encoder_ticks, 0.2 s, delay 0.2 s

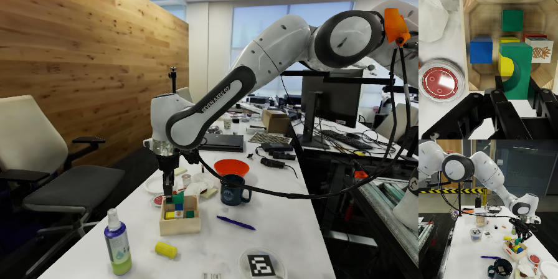R joints -1 57 6 -76 -6 133 -16, 735 36 105, 0 0 -100, -38 92 0, 31. Camera 451 578 523, 25 -91 -33, -96 -26 1
2031,2693,2113,1183,1978,3564,1867,31

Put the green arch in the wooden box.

2038,2712,2114,1219,1973,3542,1867,0
